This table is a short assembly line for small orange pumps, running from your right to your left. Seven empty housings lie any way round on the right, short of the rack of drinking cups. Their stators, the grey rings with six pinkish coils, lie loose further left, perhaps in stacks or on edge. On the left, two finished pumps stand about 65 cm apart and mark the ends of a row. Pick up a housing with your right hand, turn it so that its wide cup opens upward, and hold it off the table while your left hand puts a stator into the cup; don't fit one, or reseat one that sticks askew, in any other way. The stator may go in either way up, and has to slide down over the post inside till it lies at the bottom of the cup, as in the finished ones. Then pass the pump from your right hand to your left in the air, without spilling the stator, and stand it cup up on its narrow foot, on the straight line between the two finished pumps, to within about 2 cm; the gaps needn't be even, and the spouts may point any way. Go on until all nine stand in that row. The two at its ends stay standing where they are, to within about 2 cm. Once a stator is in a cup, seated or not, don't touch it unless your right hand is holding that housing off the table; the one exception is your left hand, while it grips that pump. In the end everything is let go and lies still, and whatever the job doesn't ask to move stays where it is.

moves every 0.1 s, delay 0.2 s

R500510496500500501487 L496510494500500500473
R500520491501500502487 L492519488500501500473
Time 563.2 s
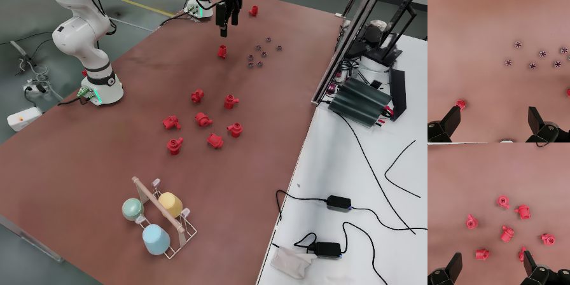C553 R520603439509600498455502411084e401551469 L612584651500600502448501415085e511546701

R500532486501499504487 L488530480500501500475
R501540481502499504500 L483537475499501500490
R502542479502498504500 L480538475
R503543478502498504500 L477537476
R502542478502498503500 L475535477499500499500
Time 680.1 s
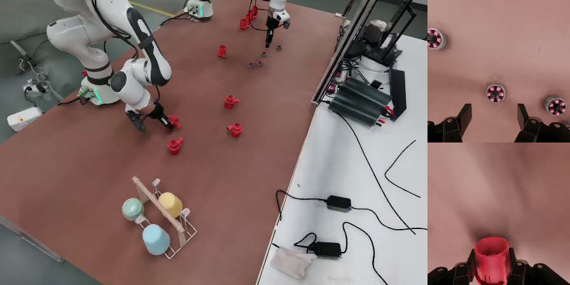C553 R460712429533591526439500579046e399553455 L596699592500600500484500401060e529568667

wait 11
R500489500 L499510501
R500479500 L499521501
R501466501498497495490 L499531501
R501456502495493490490 L500539499
R501455510492489485490 L502541497
R502457517489485482490 L503539495
R507466525488484480490 L503533494
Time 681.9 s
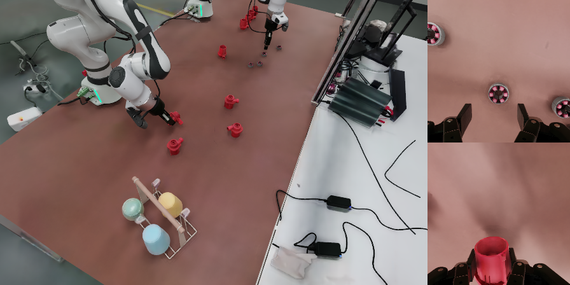C553 R463704429536589526436503577046e395551461 L594704594499600501484501401060e529569666

R512474532487484479490 L504526493
R516483536487483479490 L505518492
R518489538487483480490 L505512492
R520493538487483480490 L506509491
R521495536488484480490 L506508491
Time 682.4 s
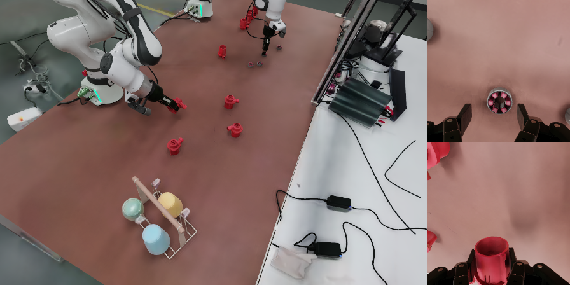C553 R468692438553581524426530561046e385547474 L594713595499600502484502401060e532573663

R521496536488484480490 L506508491
R521496535487484480490 L506508491
R521497535487485480490 L505508492
R521499535487485481490 L504507494
R521501535487485481490 L502505497
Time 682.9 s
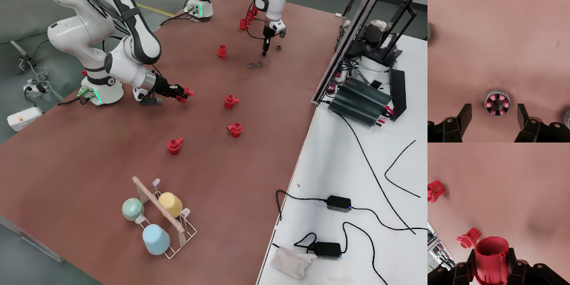C553 R477688453568568528427556539046e385547477 L594713594500600501484501401060e532574663

R521503535487485481490 L501502499
R522506535488485482490
R522508535488485482490 L499497500
R523509535488485482490 L499497500
R525509534488486482490 L498497501
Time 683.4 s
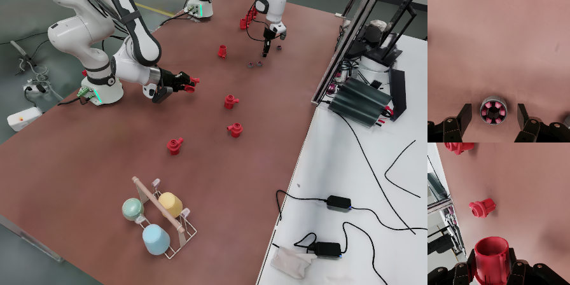C553 R485684466577553535439578515046e387548476 L596715593500600501484501401060e533576661

R528508534488486481490 L498498501
R529508534488486481490 L498498502
R530509534488486481490 L498498502
R531510533488487481490 L498498502
R531510534488487481490 L498498502
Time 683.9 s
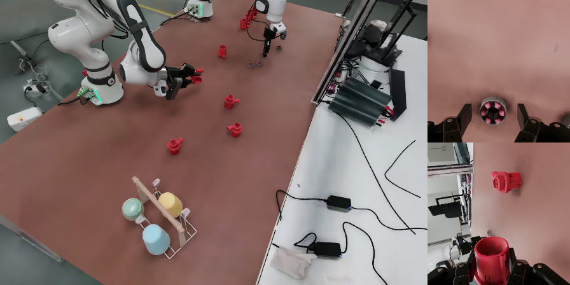C553 R492681481580538546461592493046e395549471 L596715592500600500484500401060e533576661

R531511534489487481490 L498498502
R531511535489487481490 L498498502
R531511535488487481490 L498498502
R530511536488486481490 L497498501
R529511537488485481490 L497498501
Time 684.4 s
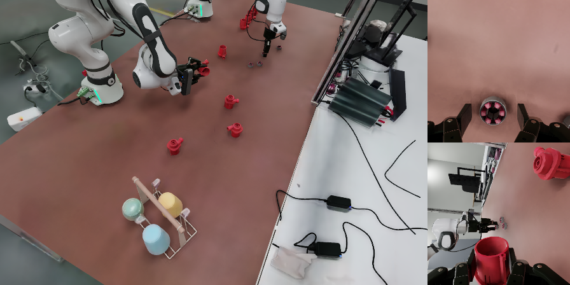C553 R501679494578524557488596476046e405553464 L596715592500600500484500401060e533576661

R528511537488485481490 L497498501
R528511536488485480490 L498498502
R528511537488485480490 L498499502
R529511537488485480490 L498499502
R529512537488485480490 L499500501
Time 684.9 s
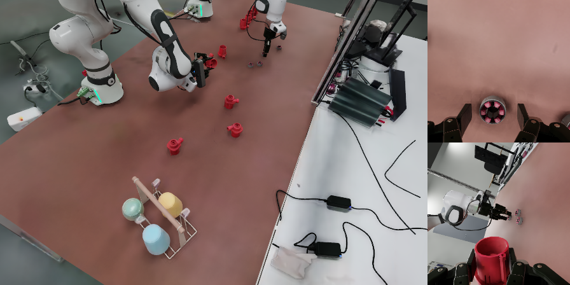C553 R510677508570514570518592464046e415558460 L596715592500600500484500401060e533576662

R529512537489485480490
R529512537489485479490
R530512537489485479490
R530513537489485479490
R531513537489486479490
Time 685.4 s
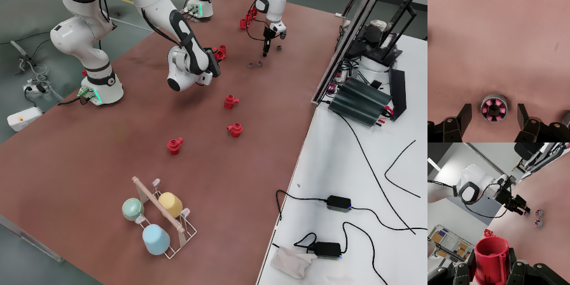C553 R518675521556508582548578460046e423564460 L595715593500600500484500401060e533575662

R530514534489487480490
R528516529490489482490
R525519524490491485490
R520520514493495489490
R518521511493497491490
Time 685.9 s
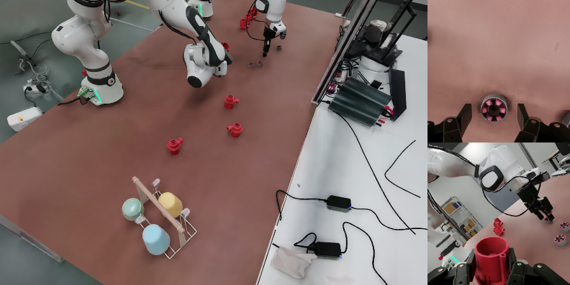C553 R525672535540505592572559465046e430570461 L595715593500600500484500401060e533575662

R516521509494498492490
R515520508494498493490
R515519509495498493490
R515519509495498493490
R515520508495498493490
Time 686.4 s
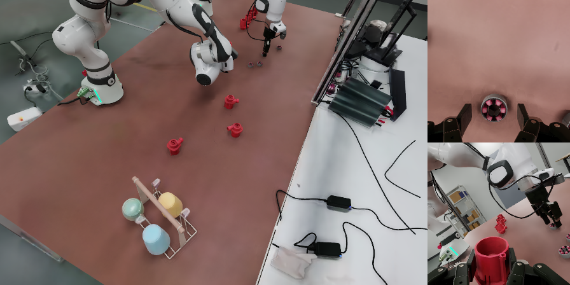C553 R528672540534506594580550468046e434572463 L595715593500600500484500401060e533575662

R515521508495498494490
R514521506495499495490
R513521504496500496490
R511521502497501497490
R510520501497502497490
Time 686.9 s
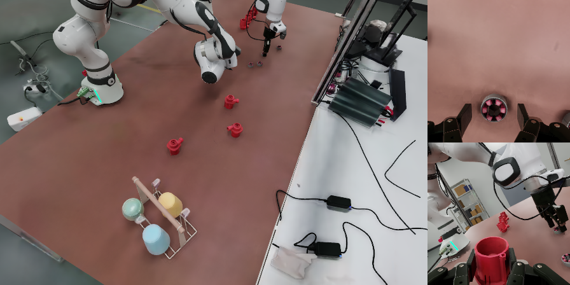C553 R530672543529507595584545471046e435574464 L595715593500600500484500401060e533575662

R509521500498502498490
R509520500498503498490
R508518500499502498490
R507512501
R505505500
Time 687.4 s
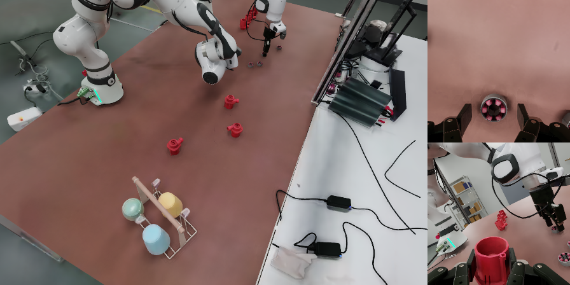C553 R531674543529509595585542470046e437575464 L595715593500600500484500401060e533575662

R504500500
R502496500
R501494500
R499495500
R498496500
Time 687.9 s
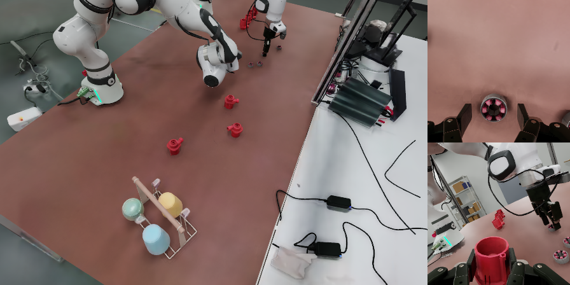C553 R533678543530508595586541469046e439578463 L595715593500600500484500401060e533575662

R497497500
R497497499
R497497499
R496498499
R496499499
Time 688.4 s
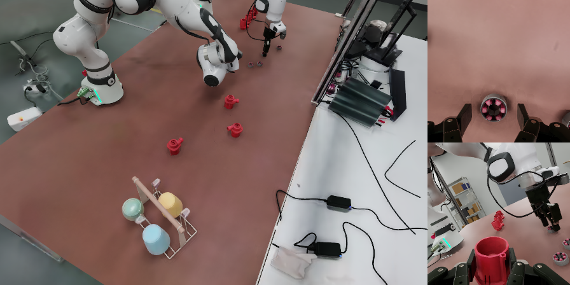C553 R534677543531508595586541469046e439578463 L595715593500600500484500401060e533575662

R496500499
R497500499
hold
hold
hold
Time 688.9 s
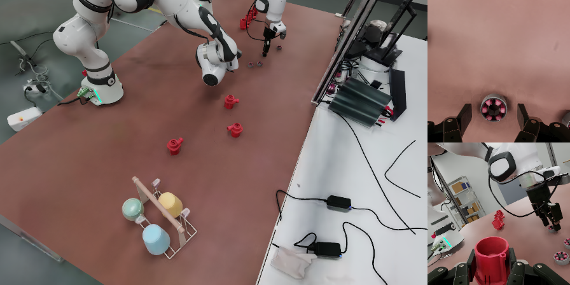C553 R533677543531508595585541469046e438577464 L595715593500600500484500401060e533575662

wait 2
R508499510497496495490
R515497522494491489490
R521496532491486483490 L500501500500500500460
R524498538489483481490 L500501500500500500460
R521504532491486485490 L500501500500500500460
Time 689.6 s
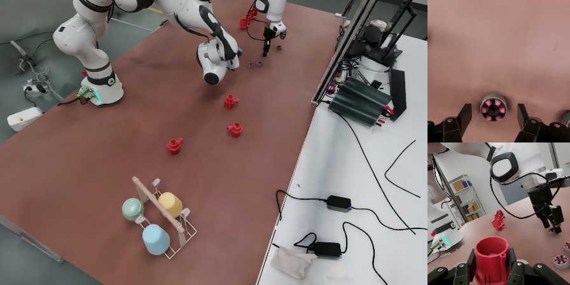C553 R534675545529509595588536470046e438577465 L595714593500600500484500401059e533575662

R521509527493487487490 L500501500500500500460
R518514521494489489490 L500501500500500500465
R518515517495489489490 L500501500500500500465
R517514515495490490490 L500501500500500500465
R514514512496492493490
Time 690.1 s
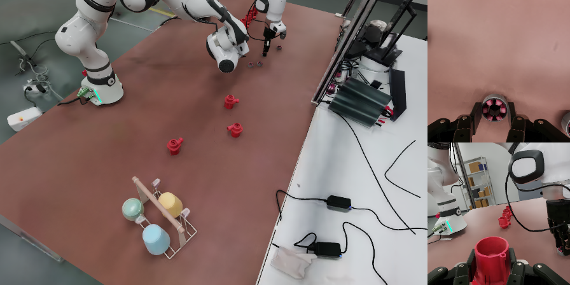C553 R539671556517515597596518481046e441579470 L595714593500600500484500401035e533575662

R512513511497493494490
R511513510497494494490
R510513509496494494490
R510513510496493494490
R510512510496493494490
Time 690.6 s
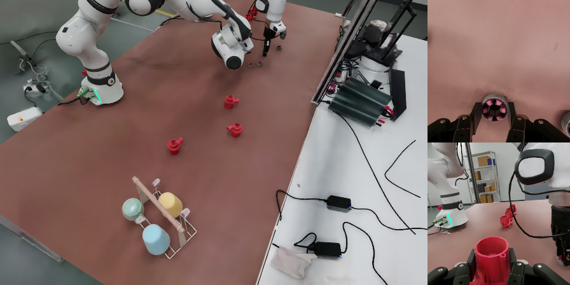C553 R542671560512517598599510486046e444583472 L595714593500600500484500401035e533575662

R510512509497494495490
R508513506498495496490
R507514504498496498490
R505515502498497498490
R505515501498497499490
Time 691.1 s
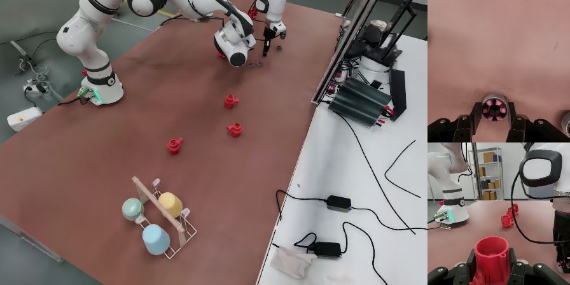C553 R543671562509519598599504490046e445584474 L595714593500600500484500401035e533575662

R504514502498497499490
R504514502499497499490
R505512502
R505508502
R503504501
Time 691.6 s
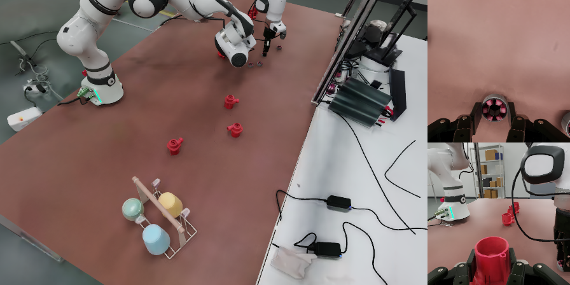C553 R544673562508521598600503492046e446586474 L595714593500600500484500401035e533575662

hold
R499496500
R497495500
R497495500
R496496500
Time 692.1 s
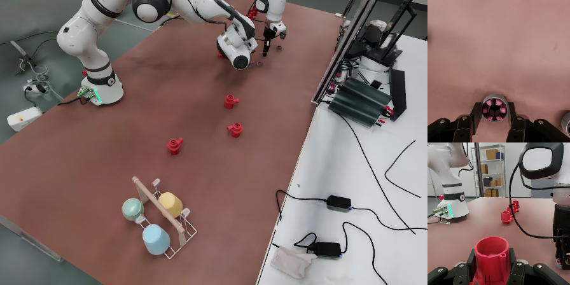C553 R546676563507520598600503492046e448589474 L595714593500600500484500401035e533575662

R496496499
R496497499
R497497499
R497498498
R497498498
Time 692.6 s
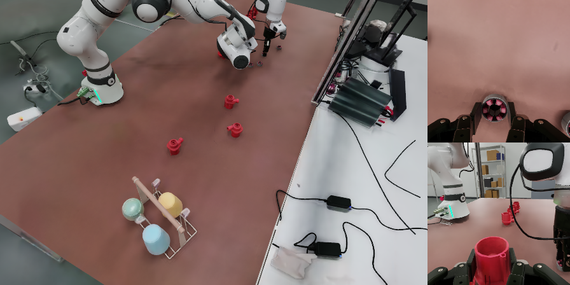C553 R545675563507520598600503493046e448589474 L595715593500600500484500401035e533575662

R497499498
R497500498
R497501498
R498501498
hold
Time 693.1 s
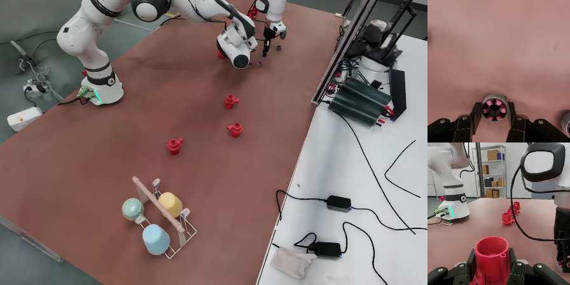C553 R545674563506520598600503493046e447588474 L595715593500600500484500401035e533575662

hold
hold
L500489500
L500477500
L496459498
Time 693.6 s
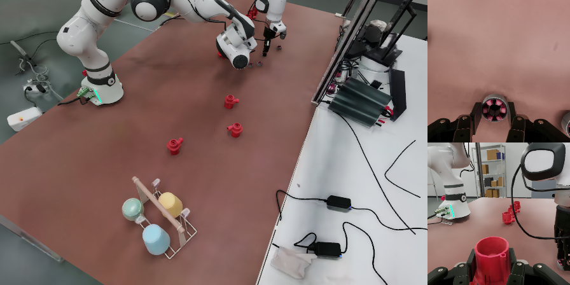C553 R545675562507520598600503493046e447588474 L595714593500600500484500401035e532575662

L491441496500499500490
L479425491
L469416488500497500490
L472433493500496500490
L466437493500495500490
L462441493501495500490
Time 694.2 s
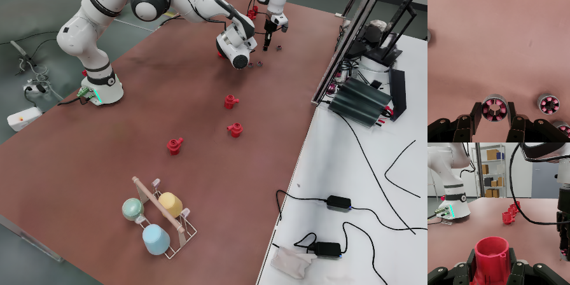C553 R545675562507520598600503493046e447588474 L592699587499600500483500402035e528569665

L457438491501494500490
L452432488501494499490
L451428486501494499490
L452426486501495499490
L452430485501495498490
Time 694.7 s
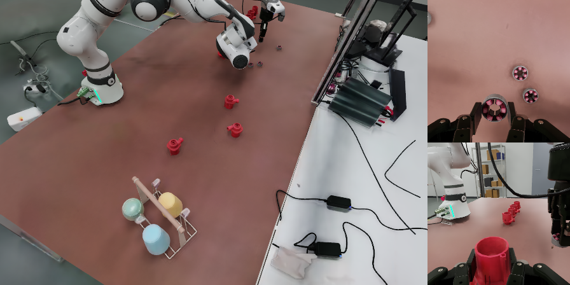C553 R544675563507520598600503493046e447588474 L579681579498600500486499401035e519562668

L453435483501495498490
L455450484501495497490
L459463485501495497490
L467473489501495497490
L474481493502495496490
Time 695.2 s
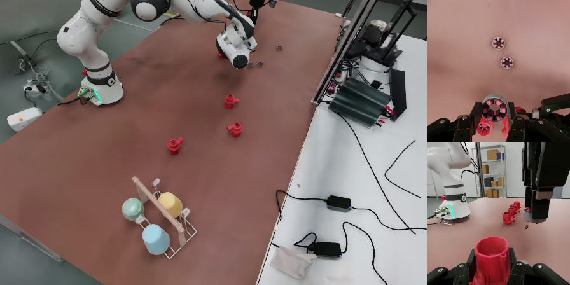C553 R544675563506520598600503493046e447588474 L559662568497600499488498401035e511557672

L481484496502496496490
L486486498502496496490
L490487499502496496490
L495488501502497496490
L498488501502497496490
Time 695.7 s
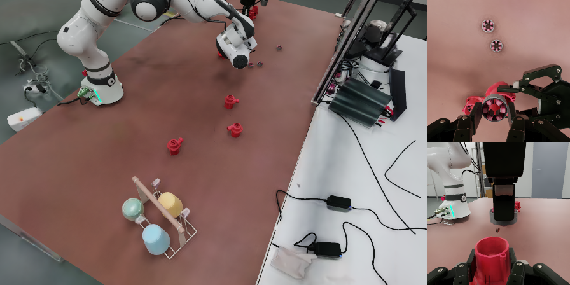C553 R544675563506520598600503493046e447588474 L548659562496600498490498401035e508557671

L499489501502497495490
L498490500502497495490
L498490500502497495490
L498490499502497495490
L500490500502497495490
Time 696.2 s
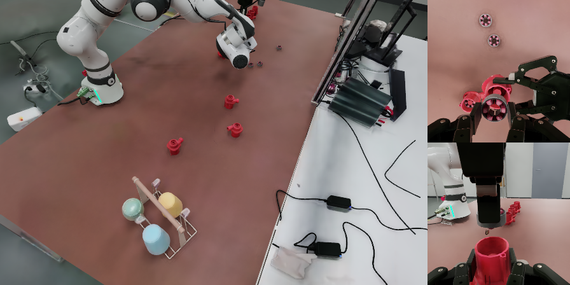C553 R544675563506520598600503493046e447588474 L544659561496600498490498400035e507557670

L503490501502497495490
L505490503502497495490
L507490504502497495490
L508490504502497495490
L507490504502497495490
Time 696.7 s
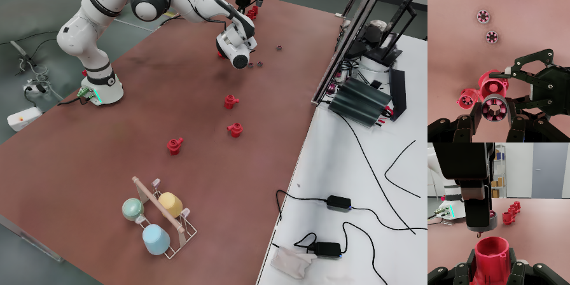C553 R544675563507520598600503493046e447588474 L542659560496600498490498400035e507557670

L507490504502497496490
L506491504502498496490
L505493503
L503495503
L501497503
L500499503
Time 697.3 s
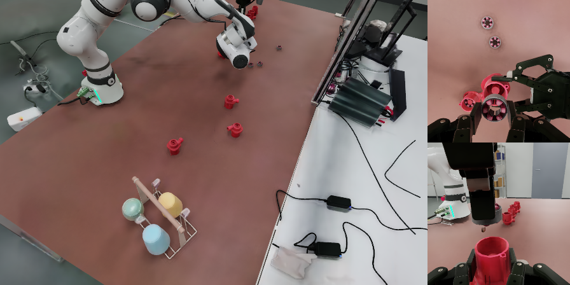C553 R545674563507520598600503493046e447588474 L543657560500600500492500400035e507557670

L499499503
L499499502
L499499502
L499499502
L499499502
L499499502
L499499502
L499500502
L499500502
L499501502
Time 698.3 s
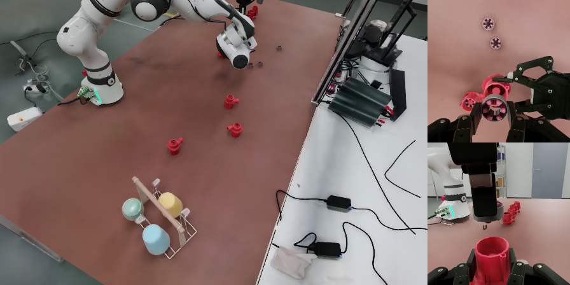C553 R545674563507520598600503493046e447588474 L544656560500600500493500400035e507557670

L499501502
hold
hold
hold
hold
hold
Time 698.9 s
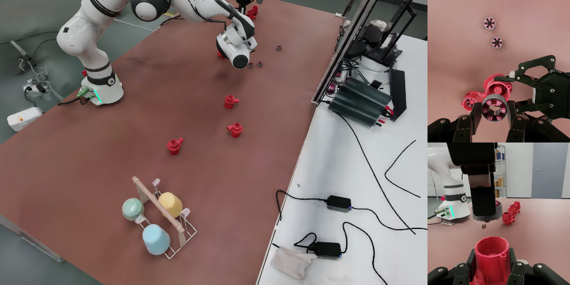C553 R545674563507520598600503493046e447588474 L543657561500600501493501400035e507556670

L500507497
L500514496
L500520496500500499490
L501524496
L501521495
L502520493
L502519492
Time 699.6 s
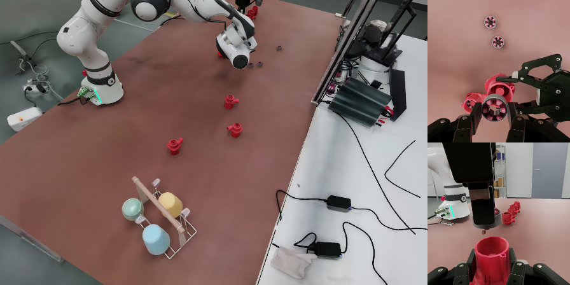C553 R545674563507520598600503493046e447588474 L543660562501600501492501400035e507556670

L502516491
L502513491
L502511491
L503509490
L502508491
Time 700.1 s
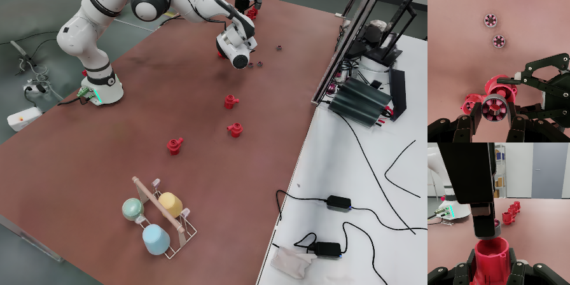C553 R545675563507520598600503493045e447588474 L543664562501600501492501400035e507557670

L502506492
L502502494
L502501495
L502502497
L501504500
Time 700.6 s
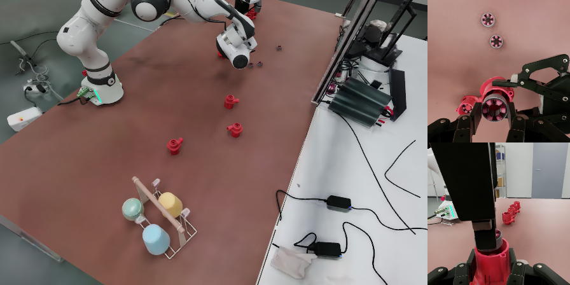C553 R545675563507520598600503493045e447588474 L543666561501600501493501400035e508558668

L501506501
L501506501
L501506501
R501498501 L500506501
R500498501 L500505501
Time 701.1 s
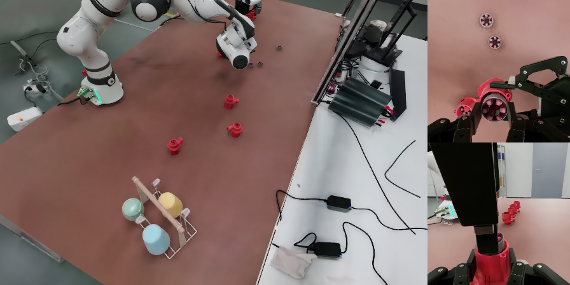C553 R545675562507520598600504493045e447588474 L543668560501600501493501400035e508559667

L500503501
L499502501
hold
hold
hold
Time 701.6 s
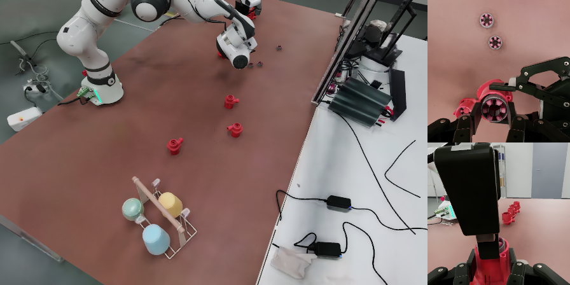C553 R545675563507520598600503492045e447588474 L544669560501600501493502400035e508559666

L499500501500500500524
L499500501500500500524
L499500501500500500524
L499501502500500500518
L500501503500499500506
R500501498 L500501504
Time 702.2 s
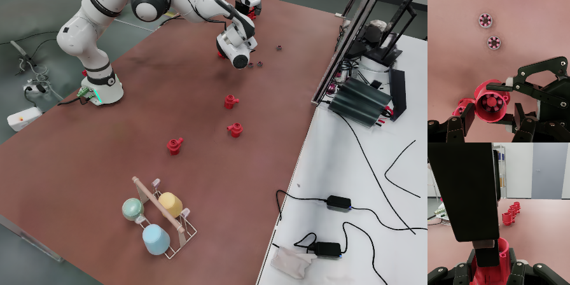C553 R545674563507520598600503493045e447588474 L543669559501600501493501400056e508559666

R500501498 L500501504
R500501498 L500500503
R500501498 L500499502
L500498501
L499498501
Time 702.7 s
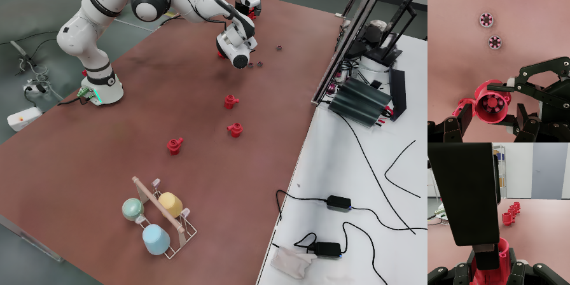C553 R545674563507520598600503493045e447588474 L544670560501600501493501400059e508559666

L499498501
L499501501
L500504502
L500507502
L500506502
L500508501
L501508500
L501507499
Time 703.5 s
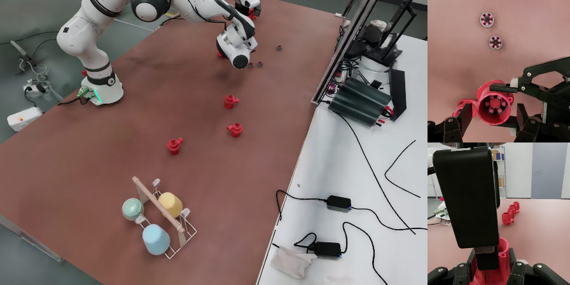C553 R545675563507520598600503492045e447588474 L544671560502600501493501400059e508559666

L501506499
L501504498
L501504498
L501503498
L501503498
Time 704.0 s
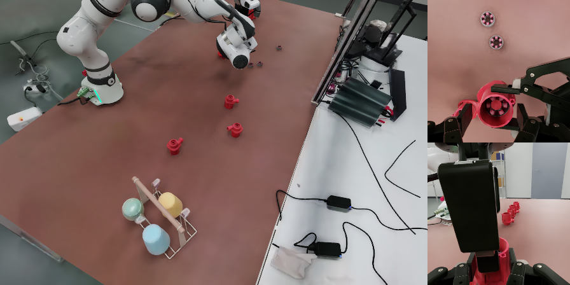C553 R545675563507520598600503492045e447588474 L544672561502600501494501400059e508560666

L500503498
L500503498
L500503498
L500502498500501501460
L500501498500501501460
L500499498500501501460
L501499499500501501460
L501499499500501501460
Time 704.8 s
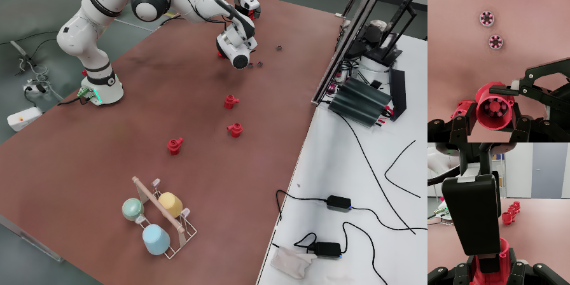C553 R545675563507520598600503492045e447588474 L544673561502600501494501400045e508560666

L501499499500501501460
hold
hold
hold
hold
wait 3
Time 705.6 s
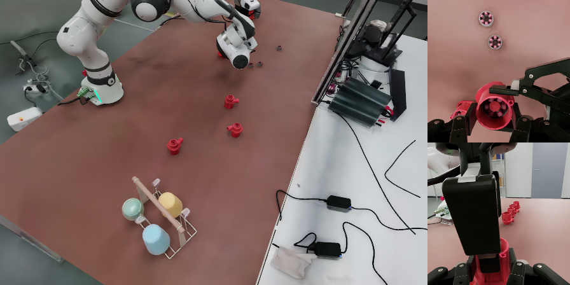C553 R545675563507520598600503492045e447588474 L544674560501600500493501400045e509560666

hold
hold
hold
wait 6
R499500501500500500526
R499500501500500500526
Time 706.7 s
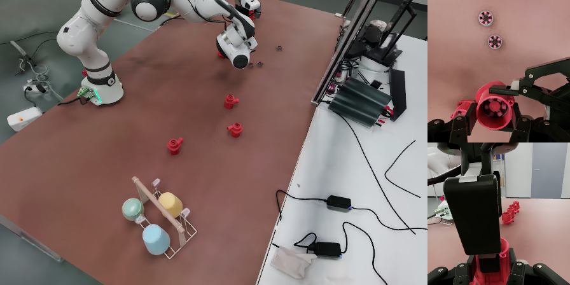C553 R545675563507520598600503492045e447588474 L544673560501600501493501400045e509560666

R499500500500500500526
R499500500500500500522
R502500498499500499509
R503499497 L497500499
R503499497 L497500499
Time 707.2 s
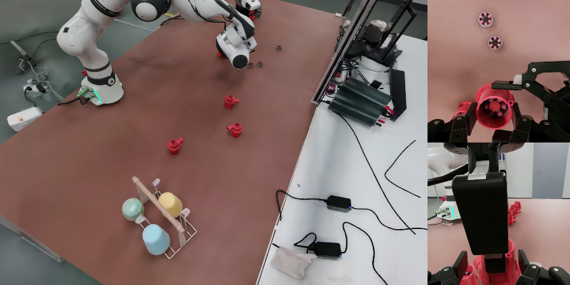C553 R544675563506520598600504493071e447588474 L545673561500600501492501400045e509560666

R503500497 L497500499
R502502497 L498500499
R502503498
R501503499
R501502500
